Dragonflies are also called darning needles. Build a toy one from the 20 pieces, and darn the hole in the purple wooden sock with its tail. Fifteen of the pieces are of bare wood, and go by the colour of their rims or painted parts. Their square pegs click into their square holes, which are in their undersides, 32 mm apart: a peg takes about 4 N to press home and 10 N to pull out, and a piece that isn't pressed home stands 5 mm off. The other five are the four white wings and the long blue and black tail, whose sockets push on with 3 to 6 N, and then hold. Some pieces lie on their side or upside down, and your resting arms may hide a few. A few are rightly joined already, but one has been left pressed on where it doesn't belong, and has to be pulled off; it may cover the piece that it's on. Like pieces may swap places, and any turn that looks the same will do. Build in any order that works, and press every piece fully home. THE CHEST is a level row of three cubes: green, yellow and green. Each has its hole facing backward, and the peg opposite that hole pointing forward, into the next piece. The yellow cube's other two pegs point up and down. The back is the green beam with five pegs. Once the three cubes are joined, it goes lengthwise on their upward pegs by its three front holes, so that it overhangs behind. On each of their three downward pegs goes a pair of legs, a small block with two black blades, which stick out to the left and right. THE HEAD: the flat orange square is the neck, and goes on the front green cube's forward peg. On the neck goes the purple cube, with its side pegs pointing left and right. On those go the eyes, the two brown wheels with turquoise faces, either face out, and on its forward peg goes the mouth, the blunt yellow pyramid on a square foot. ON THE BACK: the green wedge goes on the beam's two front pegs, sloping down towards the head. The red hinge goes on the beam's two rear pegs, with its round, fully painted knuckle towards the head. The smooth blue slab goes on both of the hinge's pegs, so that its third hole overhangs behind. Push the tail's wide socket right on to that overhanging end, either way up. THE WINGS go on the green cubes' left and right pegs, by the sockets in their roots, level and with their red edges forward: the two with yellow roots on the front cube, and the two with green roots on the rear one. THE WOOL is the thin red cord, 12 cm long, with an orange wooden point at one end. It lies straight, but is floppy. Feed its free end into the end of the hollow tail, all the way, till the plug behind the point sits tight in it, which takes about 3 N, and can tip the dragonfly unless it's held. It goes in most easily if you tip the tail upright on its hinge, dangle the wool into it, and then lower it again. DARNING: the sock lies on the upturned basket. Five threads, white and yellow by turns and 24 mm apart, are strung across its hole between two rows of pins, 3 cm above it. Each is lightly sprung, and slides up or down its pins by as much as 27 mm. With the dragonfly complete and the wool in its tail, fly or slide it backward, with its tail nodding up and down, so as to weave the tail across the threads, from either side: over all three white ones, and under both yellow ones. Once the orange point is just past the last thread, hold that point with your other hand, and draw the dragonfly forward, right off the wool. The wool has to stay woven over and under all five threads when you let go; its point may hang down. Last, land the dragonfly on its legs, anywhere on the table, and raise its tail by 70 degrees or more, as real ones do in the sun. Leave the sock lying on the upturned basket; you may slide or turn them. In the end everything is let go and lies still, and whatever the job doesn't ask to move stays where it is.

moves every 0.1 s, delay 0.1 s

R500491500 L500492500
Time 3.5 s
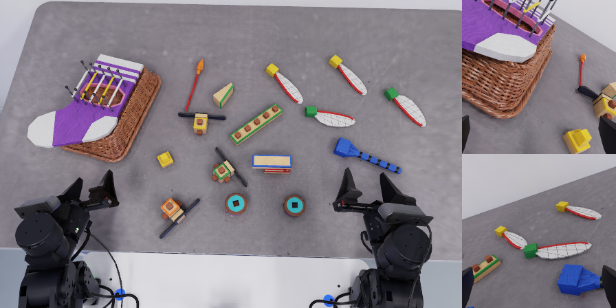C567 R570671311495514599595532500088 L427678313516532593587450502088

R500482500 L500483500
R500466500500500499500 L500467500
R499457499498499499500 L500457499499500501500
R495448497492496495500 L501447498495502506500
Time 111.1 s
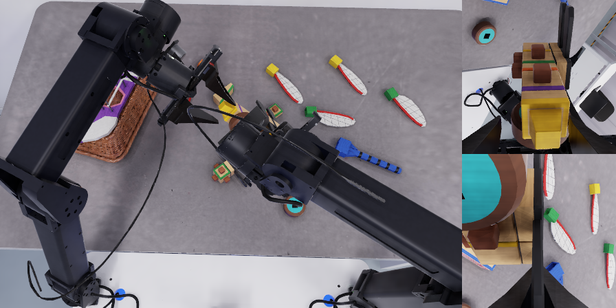C567 R526650320521571567565439545004 L500639329577558474563437546045

R507504498498500496496 L493501499499499503500
R507504498498500496496 L492501498499499503500
R506504498498500496496 L492503498498499504500
R507504498498500495496 L493503499498499504500
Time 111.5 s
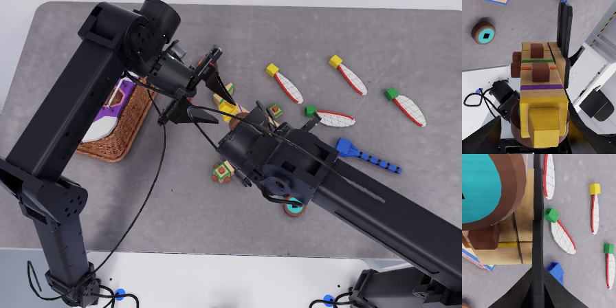C567 R526650320521571567565439545004 L500638329577558474563437546045

R507504498498500495496 L493503499499499503500
R507504498498500495496 L492504499499499503500
R507504498498500495496 L493502499499499503500
R507504498498501495496 L492501499499499503500
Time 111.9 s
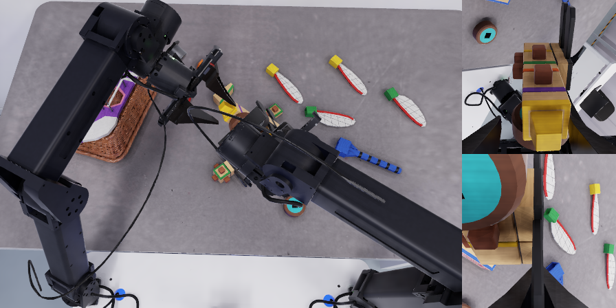C567 R526651320521571567565438545004 L500639329577558473563437546045

R506503498498501496496 L492501498499498503500
R504502499 L492502498499498503500
R503500500 L493501499499498503500
R502500500 L493500499499499503500
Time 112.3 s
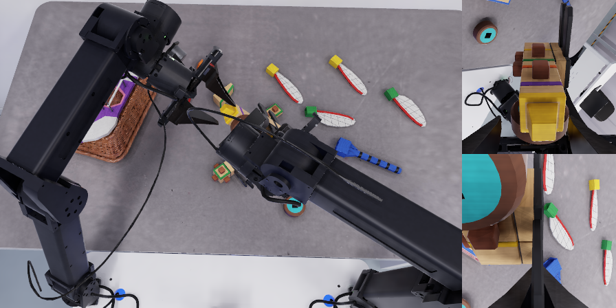C567 R527651320523571566564438545004 L500639329577558474563437546045

R502501499 L493500499499499503500
R503501499 L492502499499499503500
R503501499 L492504499499499504500
R502501499 L493503499499499504500
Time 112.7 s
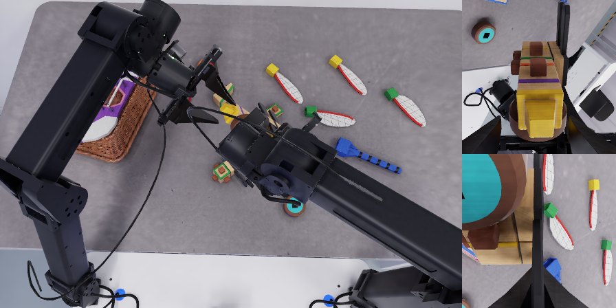C567 R527651320523571566564438545004 L500638329577558474563437546045

R502501499 L493503499499499503500
R503501499 L493503499498499503500
R502501499 L493503499498499503500
R502501499 L493502498499499503500
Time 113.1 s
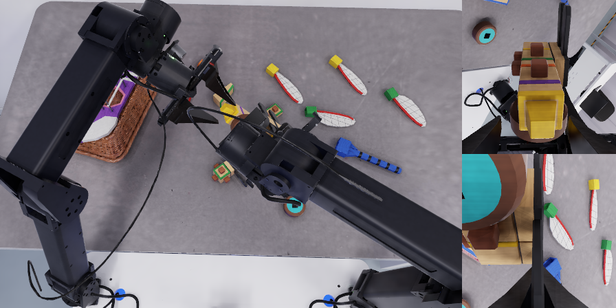C567 R527651320523571566564438545004 L500639329577558474563437546045

R502501499 L492502498499499503500
R502501499 L493502499499499503500
R502501499 L493501499499499503500
R502501500 L493501499499498503500
L493503498499499503500
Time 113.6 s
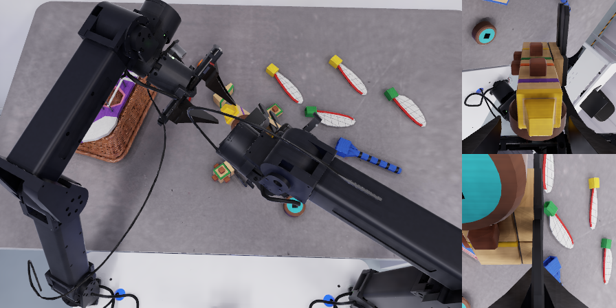C567 R527651320524572566563437546004 L500639329577558474563437546045

L493502499499499503500
L493501498499499503500
L492501498499499503500
L492502498499499503500
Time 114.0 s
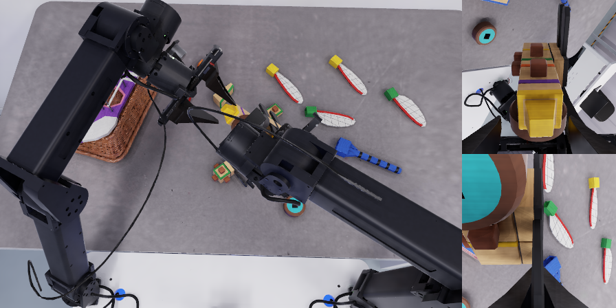C567 R527651320524572566563437545004 L500639329577558474563437546045

L492502498499499503500
L493501498499499503500
L493501499499498503500
L492501498499498503500
L493501498499499503500
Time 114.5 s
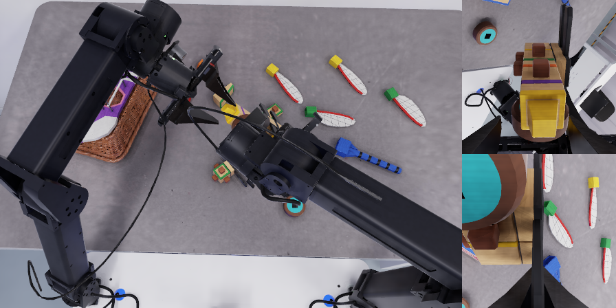C567 R527651320524572566563437545004 L500639329577558474563437546045

L493500499499499503500
L492500499499499503500
L492502498498499503500
L493503498498499503500
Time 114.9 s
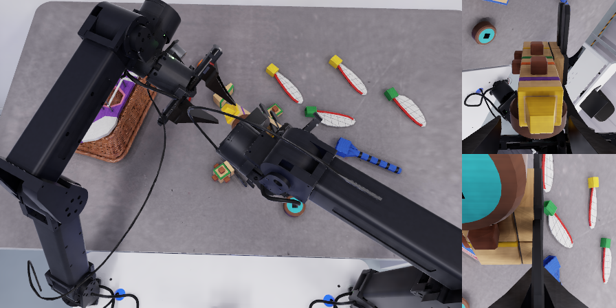C567 R527651320524572566563437545004 L500638329577558474563437546045

L493503499499499503500
L493503499499499503500
L493502499499499503500
L493502499499499503500
L495504500498500503500
L496506501496501502500
L499510502494504501500
L502511502492506500500
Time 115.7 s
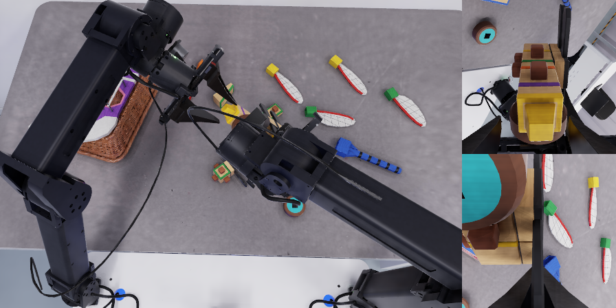C567 R527651320524572566563437545004 L501640330577557470564438545045

L502512501491506500500
L502512499492504499500
L499506498496502500500
L497502498
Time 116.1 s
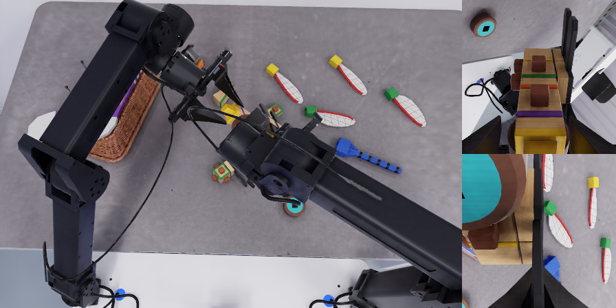C567 R527651320524572566563437545004 L504644331577552462564439546045

L494500498
L494501498497499502500
L494501498497499502500
L494501498498499502500
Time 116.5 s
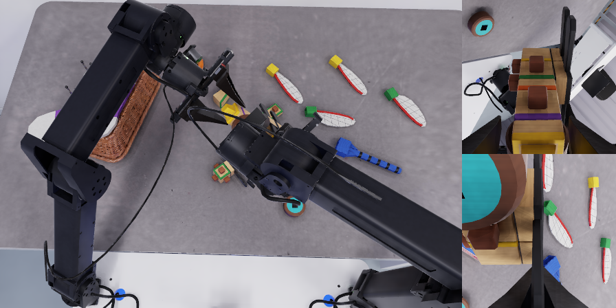C567 R527651320524572566563437545004 L505644331577551462564438546045

L493501498498499503500
L493500499498499503500
L493500498498499503500
L493501498498499503500
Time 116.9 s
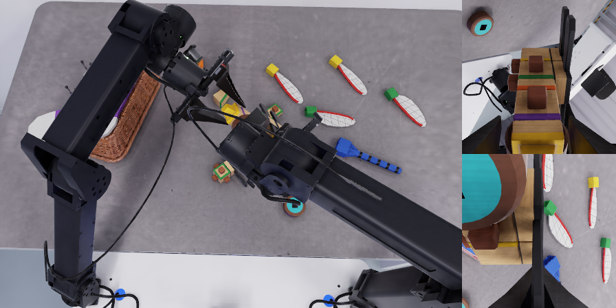C567 R527651320524572566563437545004 L505644331577551462564438546045

L493502498497499503500
L493502498498499503500
L493501498498499503500
L493501499498499503500
L493500499498499503500
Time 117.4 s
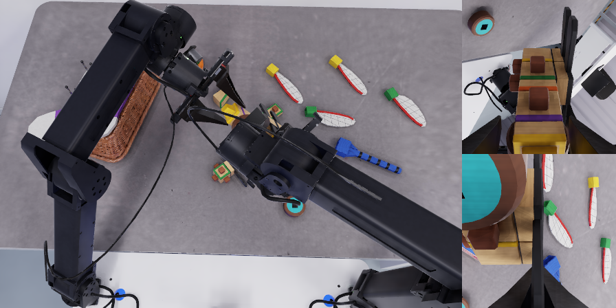C567 R527651320524572566563437545004 L505644331577551462564438546045

L493501498498499503500
L493502498498499503500
L493502498498499503500
L493501499498499503500
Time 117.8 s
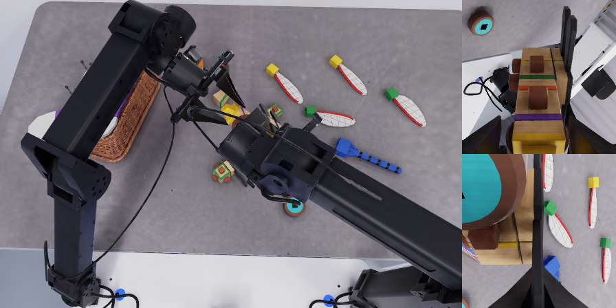C567 R527651320524572566563437545004 L505644331577551462564438546045

L493500499498499503500
L493501498498499503500
L493502498498499503500
L493502498498499503500
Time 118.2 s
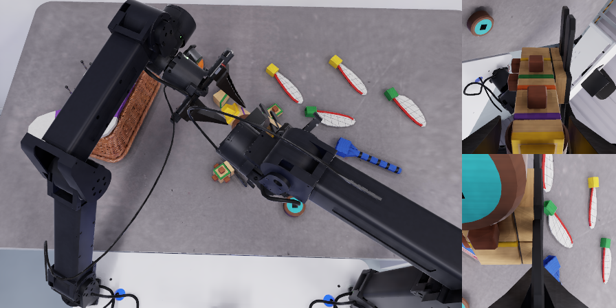C567 R527651320524572566563437545004 L505644331577551462564438546045

L493501499498499503500
L493500499498499503500
L493500498498499503500
L493502498498499503512
